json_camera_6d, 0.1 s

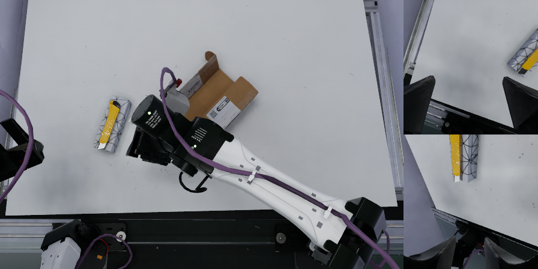R -147 40 594, -59 -1 81, 77 31 56, 35. L -405 38 562, -26 -46 85, 92 -39 8, 92. Camera 749, 0 -19 -98
{"right": {"position": [-0.147, 0.040, 0.594], "rotation": [0.255, -0.951, 0.177, 0.769, 0.310, 0.560], "gripper": 0.035}, "left": {"position": [-0.405, 0.038, 0.562], "rotation": [-0.295, -0.801, -0.522, 0.918, -0.388, 0.076], "gripper": 0.092}}

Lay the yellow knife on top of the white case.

{"right": {"position": [-0.146, 0.054, 0.585], "rotation": [0.271, -0.944, 0.187, 0.744, 0.329, 0.582], "gripper": 0.036}, "left": {"position": [-0.405, 0.038, 0.562], "rotation": [-0.296, -0.800, -0.521, 0.918, -0.390, 0.077], "gripper": 0.092}}
